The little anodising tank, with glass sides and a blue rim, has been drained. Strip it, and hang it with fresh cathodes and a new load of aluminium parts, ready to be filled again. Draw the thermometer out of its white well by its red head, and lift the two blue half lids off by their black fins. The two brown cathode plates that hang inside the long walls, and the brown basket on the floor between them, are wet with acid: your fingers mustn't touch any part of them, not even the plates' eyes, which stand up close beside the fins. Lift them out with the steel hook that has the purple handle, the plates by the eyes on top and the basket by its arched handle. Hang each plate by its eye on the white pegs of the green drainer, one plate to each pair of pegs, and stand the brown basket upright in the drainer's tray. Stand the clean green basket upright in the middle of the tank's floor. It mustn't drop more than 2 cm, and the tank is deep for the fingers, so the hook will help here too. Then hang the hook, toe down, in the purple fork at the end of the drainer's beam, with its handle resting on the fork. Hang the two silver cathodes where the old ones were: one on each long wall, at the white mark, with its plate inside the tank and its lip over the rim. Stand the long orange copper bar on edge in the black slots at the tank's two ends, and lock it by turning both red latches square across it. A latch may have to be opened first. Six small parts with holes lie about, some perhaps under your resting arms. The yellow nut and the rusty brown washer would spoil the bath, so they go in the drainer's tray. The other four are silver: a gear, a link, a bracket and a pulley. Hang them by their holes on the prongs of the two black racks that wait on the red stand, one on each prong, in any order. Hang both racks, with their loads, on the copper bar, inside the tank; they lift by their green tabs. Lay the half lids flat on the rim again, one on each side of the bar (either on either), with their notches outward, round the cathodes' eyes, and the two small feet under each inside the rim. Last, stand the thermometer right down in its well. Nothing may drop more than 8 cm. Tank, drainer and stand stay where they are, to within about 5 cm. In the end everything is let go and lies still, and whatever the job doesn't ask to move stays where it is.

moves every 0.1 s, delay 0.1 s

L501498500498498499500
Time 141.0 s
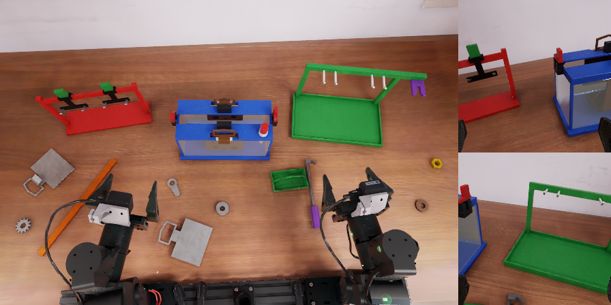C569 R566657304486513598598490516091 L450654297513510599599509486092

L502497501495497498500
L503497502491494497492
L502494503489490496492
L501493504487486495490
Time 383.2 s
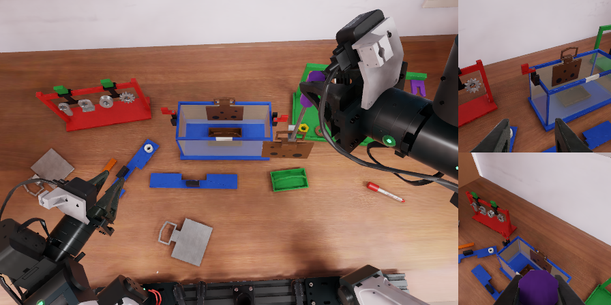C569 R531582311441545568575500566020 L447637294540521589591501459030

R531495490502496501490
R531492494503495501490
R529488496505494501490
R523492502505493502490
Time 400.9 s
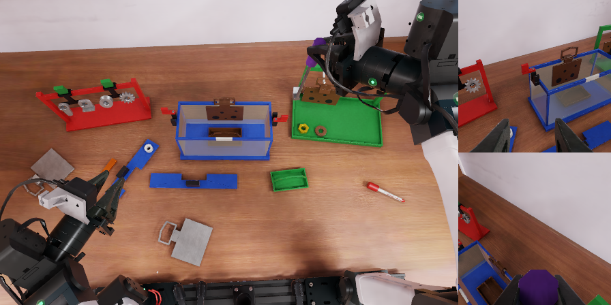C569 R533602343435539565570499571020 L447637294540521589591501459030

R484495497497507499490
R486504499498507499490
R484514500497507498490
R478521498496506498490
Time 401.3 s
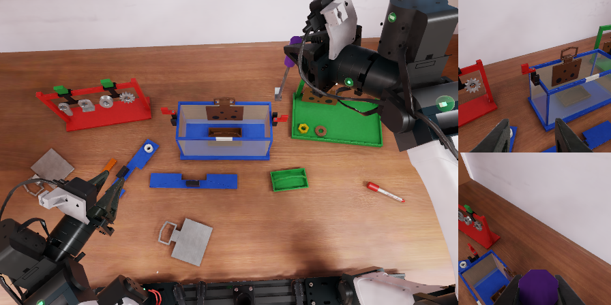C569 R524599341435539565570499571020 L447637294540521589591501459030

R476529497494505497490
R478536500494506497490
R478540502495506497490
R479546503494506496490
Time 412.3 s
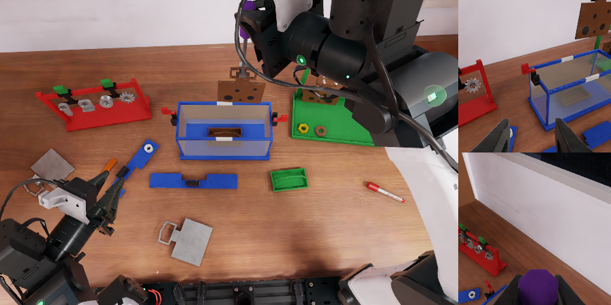C569 R508577336436533569571491570020 L447637294540521589591501459030

R537500474497500498490
R538496472
R539493469500500499490
R536494470
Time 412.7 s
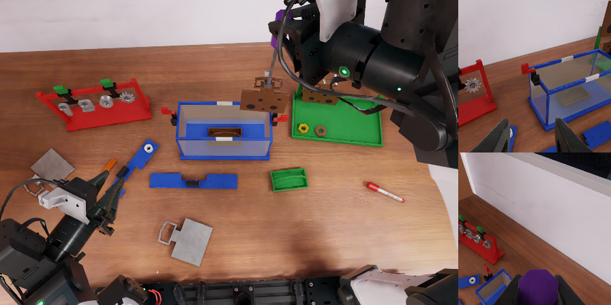C569 R521577330438536570573493568020 L447637294540521589591501459030

R535492471
R535492472
R535490472501498500490
R522486476504497501490
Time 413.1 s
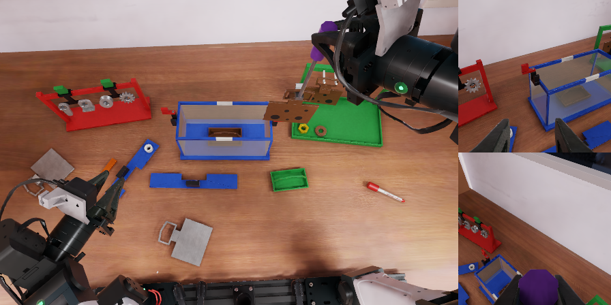C569 R534576325440539570575495566020 L447637294540521589591501459030

R523487475504497501490
R529493475503497500490
R534498477502498499490
R531505484500496499490
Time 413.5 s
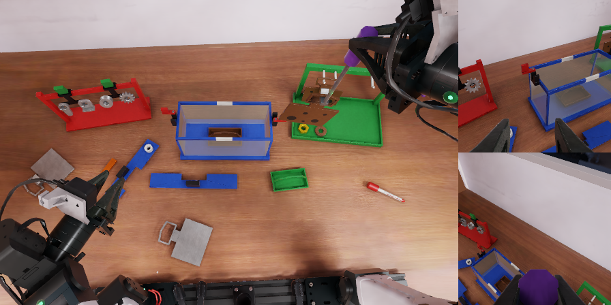C569 R546574322442537572577495564020 L447637294540521589591501459030

R527513489499495500490
R526518495498494501490
R517519497497494501490
R518524501497494501490
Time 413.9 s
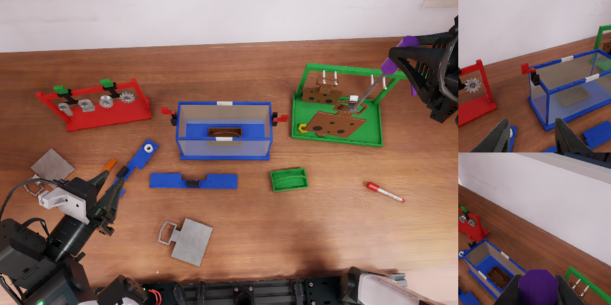C569 R557577321443538572577496563020 L447637294540521589591501459030

R523527505497495501490
R529531507496496502490
R518524505497496502490
R516524507498496501490
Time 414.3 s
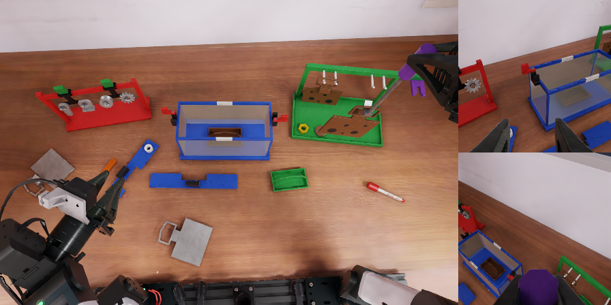C569 R567584324443540571577498563020 L447637294540521589591501459030

R517525509499496501490
R522529513499497501490
R524534517498497502490
R523535517498498502490
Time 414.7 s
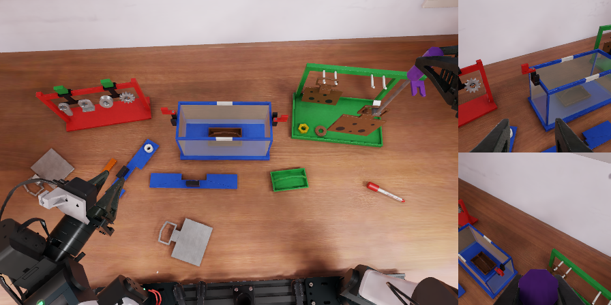C569 R574591329443541571577498563020 L447637294540521589591501459030

R522534516498498502490
R521533515498498502490
R522534515498498503490
R521534515498498503490
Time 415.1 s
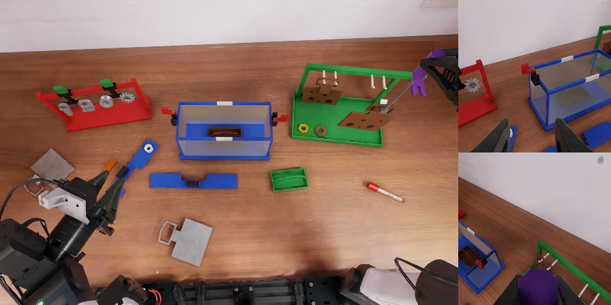C569 R583600336444542571578498563020 L447637294540521589591501459030

R521535516498498503490
R520534517498498503490
R516529514498498503490
R510521517498499502490
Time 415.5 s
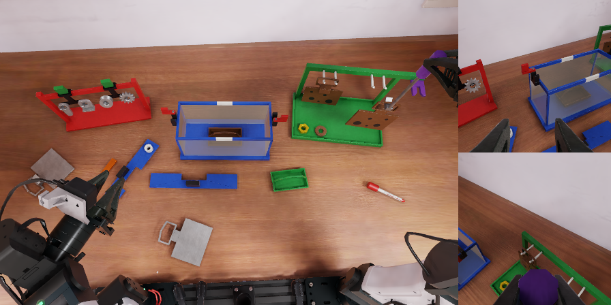C569 R591610343444543571578499562020 L447637294540521589591501459030

R505512520
R502506518500499501490
R500503517
R496503515
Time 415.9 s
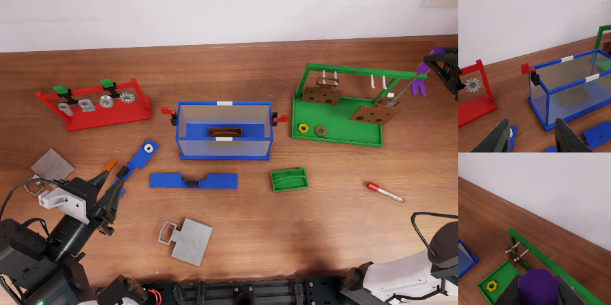C569 R595613349444543571578498562020 L447637294540521589591501459030

R495503514
R496504510
R497504509
R497503508
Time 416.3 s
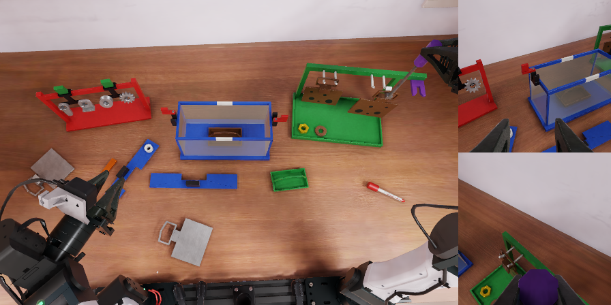C569 R595614353444542571578498562020 L447637294540521589591501459030

R496503508
R496503507
R494502503
R493500500499499502490
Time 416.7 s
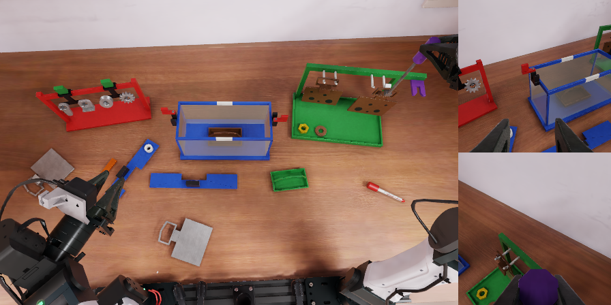C569 R595615355444542571578498562020 L447637294540521589591501459030

R493499499
R493499498
R494499498
R494499498
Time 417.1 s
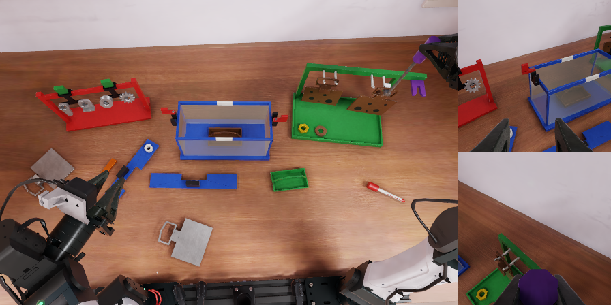C569 R595615356444542571578499562020 L447637294540521589591501459030

R494499498
R494499498
R494500498
R494499498
R494500498
R495499498
R495499498
R496499498
R496500498
R496499498
R496500498
R496499498
R496499498
R496499498
R496499498
R493501497499498502490
R490502496498498503490
R489503495498498503490
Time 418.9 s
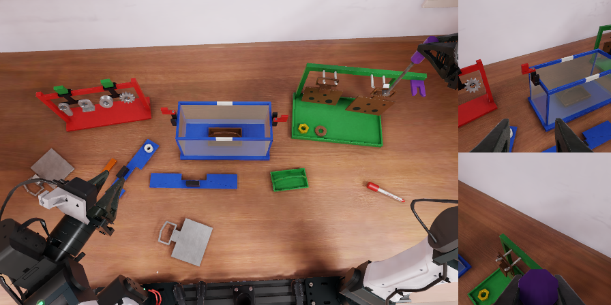C569 R594615356443542571578499563020 L447637294540521589591501459030

R491503495498498503490
R495501496499499502490
R499497499501500500490
R499497499
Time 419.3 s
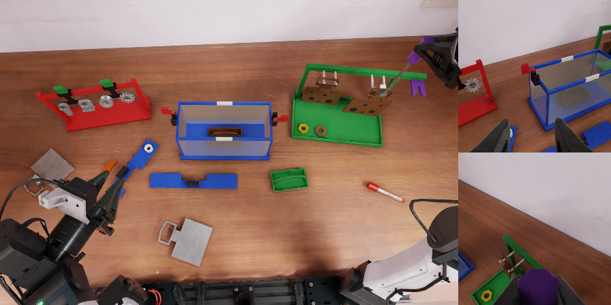C569 R593615356443542570577501563020 L447637294540521589591501459030

R499497499
R499497499
R498498499
R499497499
R499498498
R498498498
R498498498
R498498498
R498498498
R498498498
R498498498
R498498498
R498498498
R498499498
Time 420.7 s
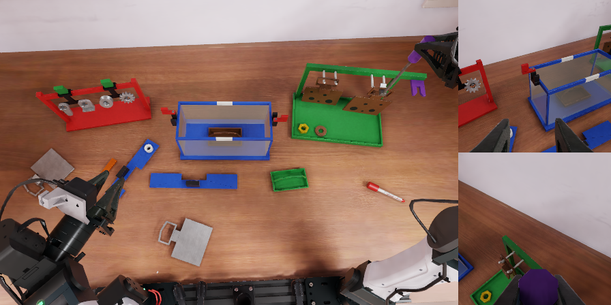C569 R593615356443542570577500563020 L447637294540521589591501459030

R498499498
R501504500
R504509502501500501490
R501511505502499501490
R498511506502499502490
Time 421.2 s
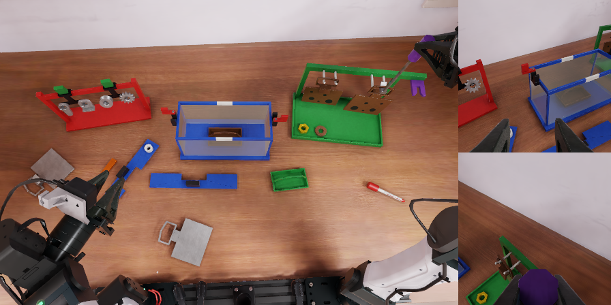C569 R594616357443541571577498563020 L447637294540521589591501459030

R501513511500500502490
R503516516496500502490
R504515514496500502490
R506515515495501502490
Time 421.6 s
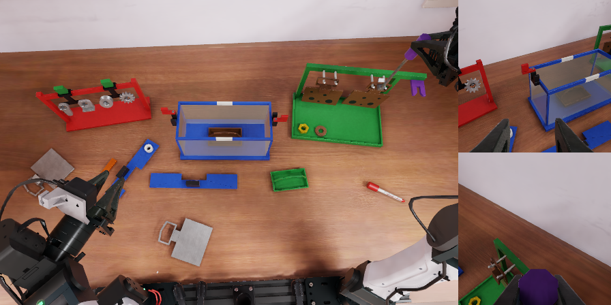C569 R594619361442540571577498564020 L447637294540521589591501459030

R505511514494501501490
R505509514495501501490
R505513514495501500490
R503514506497502499490
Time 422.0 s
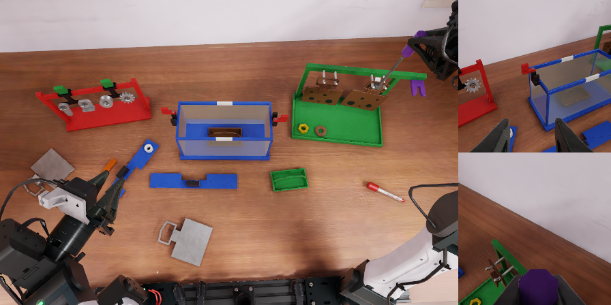C569 R594620364441541569577501564020 L447637294540521589591501459030

R501511500
R501510497
R501509496
R501506497
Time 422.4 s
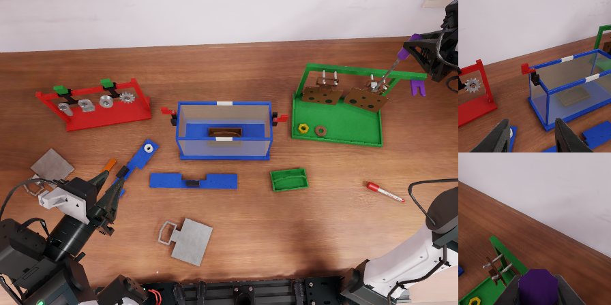C569 R594624365441542569577503564020 L447637294540521589591501459030

R501506497
R501501498501501498490
R501498499501501498490
R501498499
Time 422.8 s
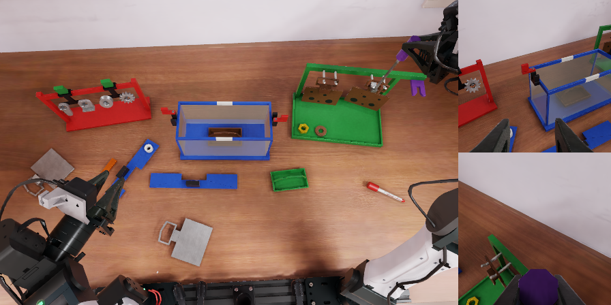C569 R594624365441542569577501564020 L447637294540521589591501459030

R501498499
R501499499
R501499499
R501499499
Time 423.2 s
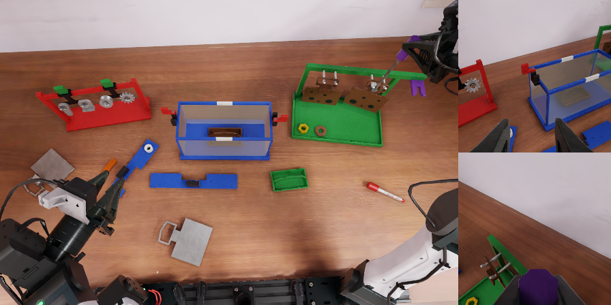C569 R594624365441541569577501564020 L447637294540521589591501459030

R501499499
R501499499
R501499499
R501499499
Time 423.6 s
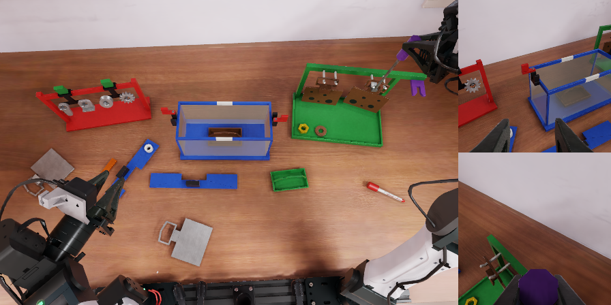C569 R594624365442542570577501564020 L447637294540521589591501459030

R500499498
R500498498
R500498498
hold
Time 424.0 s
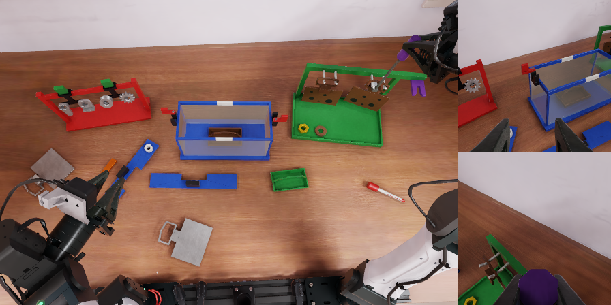C569 R594624365442542570577501564020 L447637294540521589591501459030

hold
hold
hold
hold
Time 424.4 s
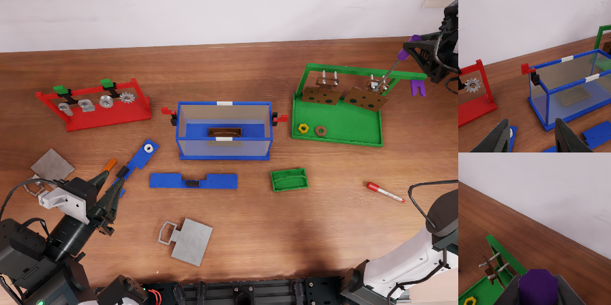C569 R594624364442542570577500564020 L447637294540521589591501459030

hold
R500502500
hold
hold
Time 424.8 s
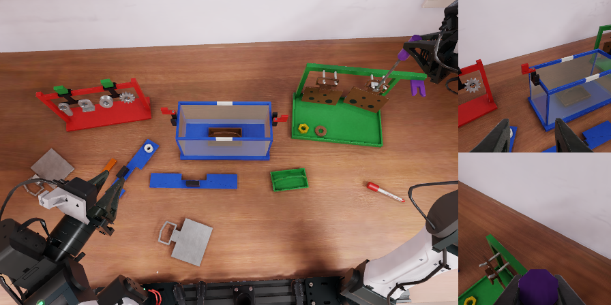C569 R594624364443542570577500563020 L447637294540521589591501459030

hold
hold
hold
hold
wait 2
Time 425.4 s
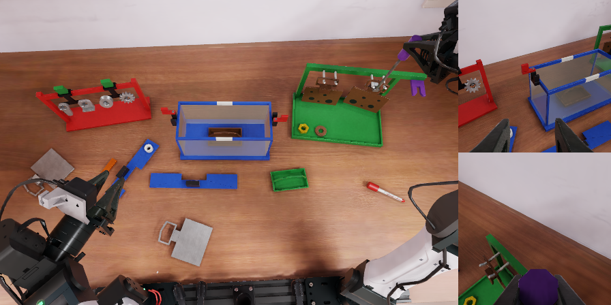C569 R594624364443542570577500563020 L447637294540521589591501459030

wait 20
R502496497
R504492495501499500490
R504492493500500499490
R504490494501500498490
R505489495501500498490
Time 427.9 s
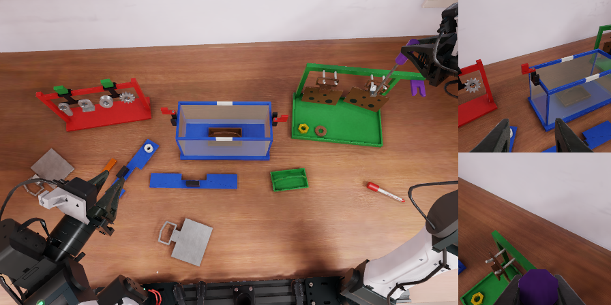C569 R593626362441544568577505564020 L447637294540521589591501459030

R506487494501501497490
R508487495501501497490
R508487495501501497490
R506488497502501498490
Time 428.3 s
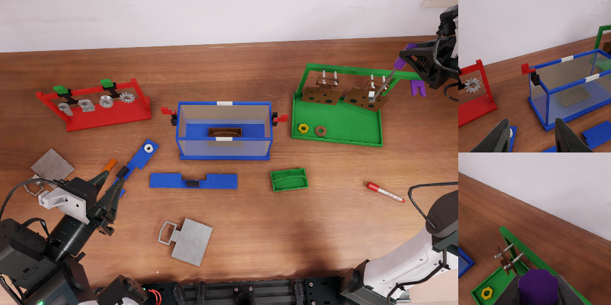C569 R592625360440547565576508564020 L447637294540521589591501459030

R505492500502501499490
R505493500
R505493500
R505493500
R505493500
R505493500
R505493500
R504493500
R504493500
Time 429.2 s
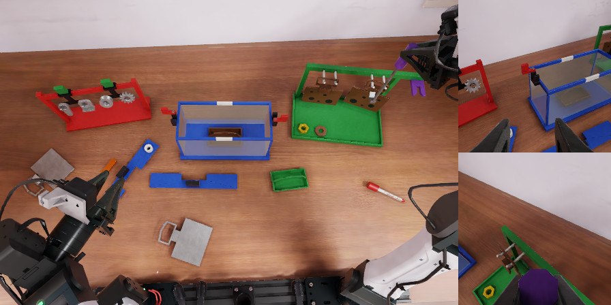C569 R592625360441547565576508564020 L447637294540521589591501459030

R503493500
R503493500
R503493500
R503493500
R503493500
R503494500
R501496500
R501496500
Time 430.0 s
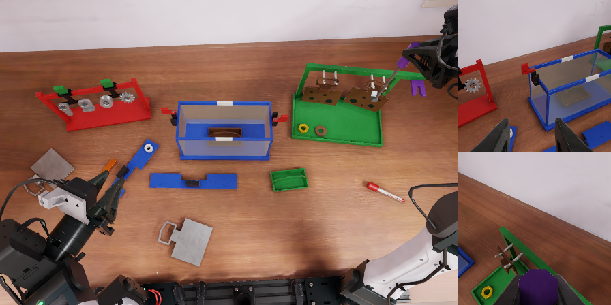C569 R593624360441546566577506564020 L447637294540521589591501459030

R501497500
R501497500
R500497500
R500497500
R501497500
R501497500
R501497500
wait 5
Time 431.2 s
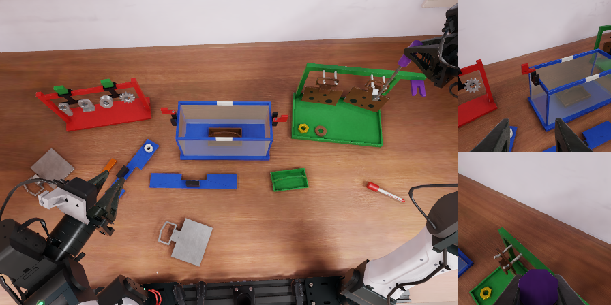C569 R593623360441546567577506564020 L447637294540521589591501459030

hold
R500504491502499500490
R500508482504499500490
R498507473505499501490
R495505470504498501490
R484500471501498502490
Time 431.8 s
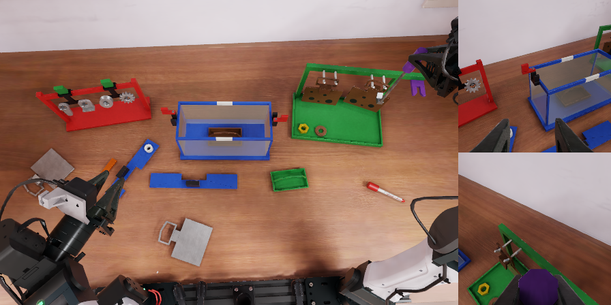C569 R594622353444544570578501562020 L447637294540521589591501459030

R475496473498498503490
R464493481498497503490
R458493488497497503490
R455497494496497504490
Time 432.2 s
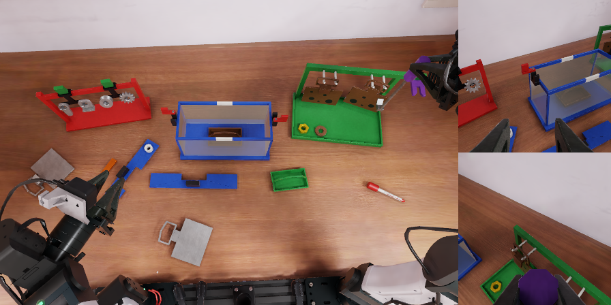C569 R586615346443542571577498563020 L447637294540521589591501459030

R457500497495498503490
R458502497493500503490
R458503497493500503490
R472507499493501503490
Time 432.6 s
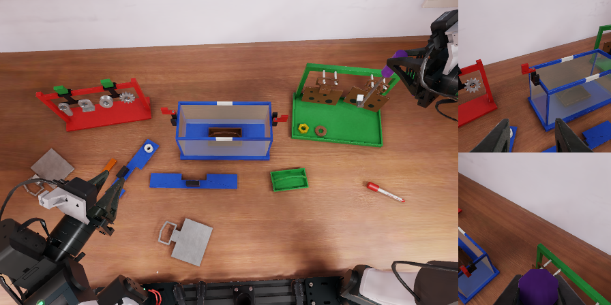C569 R572609344440541569575498567020 L447637294540521589591501459030

R473508499493502502490
R469509500493502502490
R460506499493501501490
R471508499494501502490
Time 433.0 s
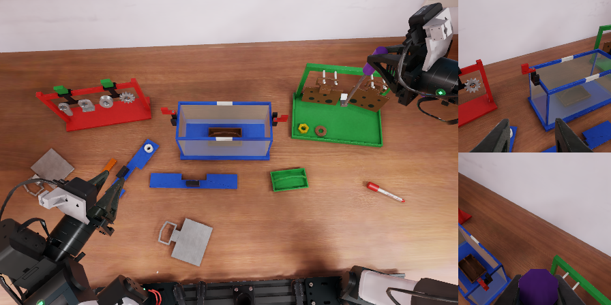C569 R561606342439541567574499568020 L447637294540521589591501459030

R472510500494502501490
R468512500494502501490
R459512499493501500490
R471513500494502500490
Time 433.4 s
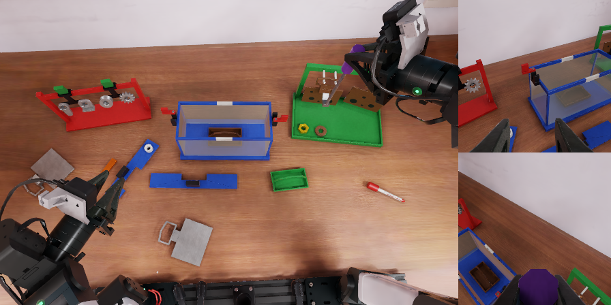C569 R549603340437541566572500569020 L447637294540521589591501459030

R473514501495503500490
R469516501495503500490
R459518499494502499490
R471519501494503499490
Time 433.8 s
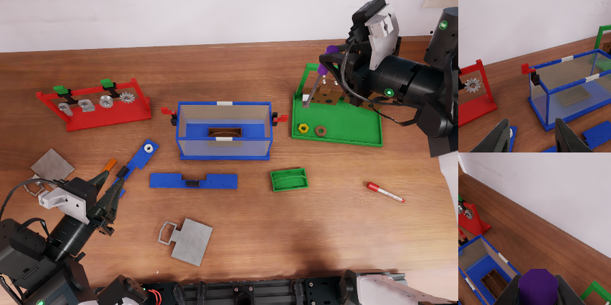C569 R537602338436541565571500571020 L447637294540521589591501459030

R473521502494504499490
R469523501495504499490
R460524498495502499490
R472523500495503498490
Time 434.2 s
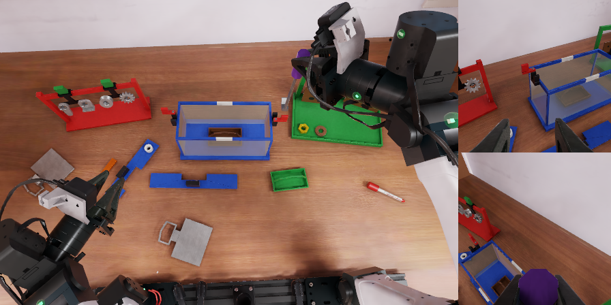C569 R526603336435541564570500572020 L447637294540521589591501459030

R476526503494504498490
R474530505494504497490
R467536504493503497490
R465541506493503496490
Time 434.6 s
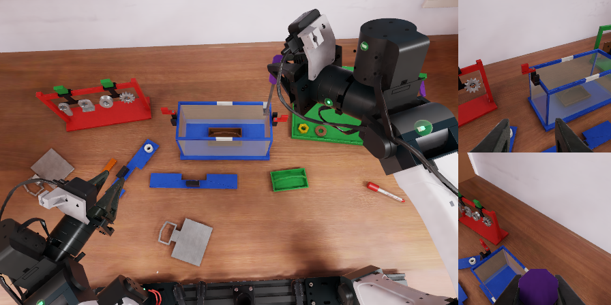C569 R517604334434541563569500572020 L447637294540521589591501459030

R462545507492503496490
R460546505492503495490
R458545503493503495490
R471539504494504495490
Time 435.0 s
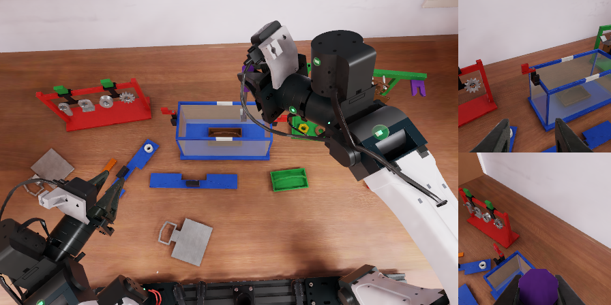C569 R504609333433542561568501574020 L447637294540521589591501459031

R475546505494504495490
R474553505495504495490
R481562501495503496490
R492569499496503497490
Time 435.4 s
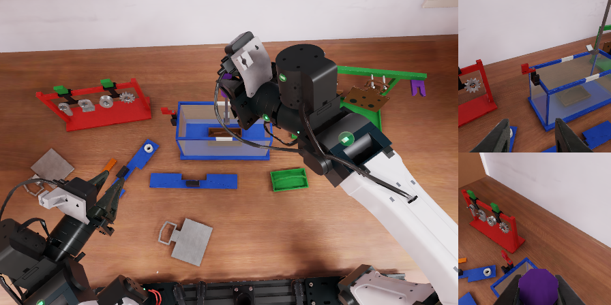C569 R496615332433540562568500574020 L447637294540521589591501459031

R501571501495504496490
R502567500494503495490
R501560500494503495490
R500552501495502495490
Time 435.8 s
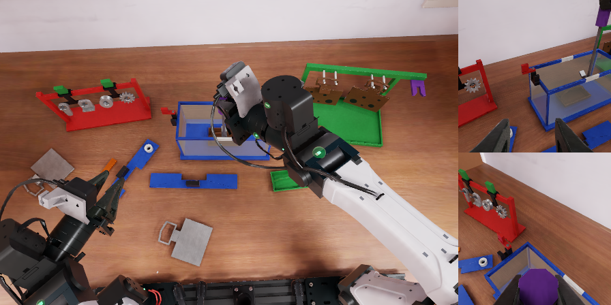C569 R496630332434542562569501573020 L447637294540521589591501459031

R501558500494502495490
R501565500495502495490
R501564499494501494490
R501561499493501493490
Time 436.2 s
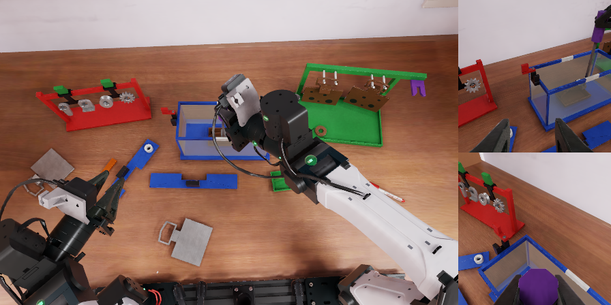C569 R496640332434542562569501572020 L447637294540521589591501459031

R500553499495500494490
R500549500496500495490
R502551499495500494490
R501530500497501497490
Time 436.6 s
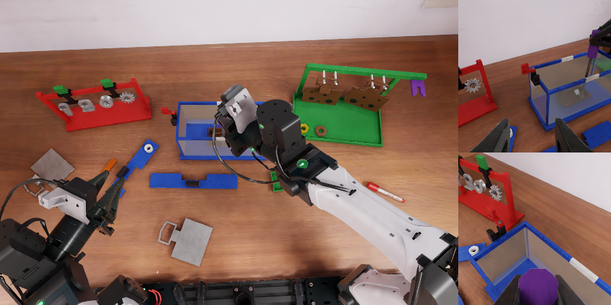C569 R495647333434542562569501572020 L447637294540521589591501459031

R500508500500502499490
R500504500
R500505500
R500505499
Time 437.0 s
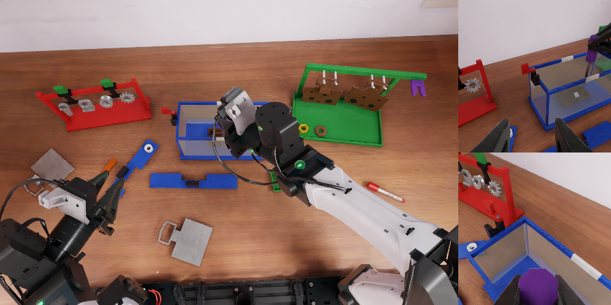C569 R495648333434542562569501572020 L447637294540521589591501459031

R500505500
R500505500
R500505500
R500505500
R500505500
R500505500
R501505500
R501506499
R500506499
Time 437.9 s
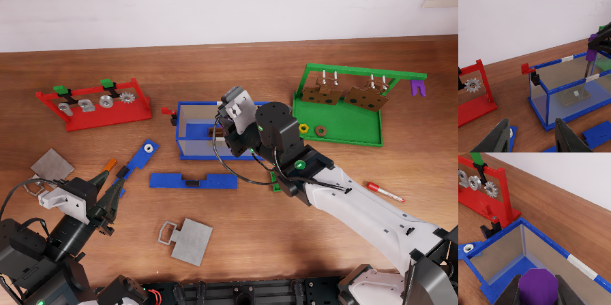C569 R496648334435541564570500571020 L447637294540521589591501459031

R500506498
R499507498
R499506498
R503512497499499501490
R506517497
R506524496499499500490
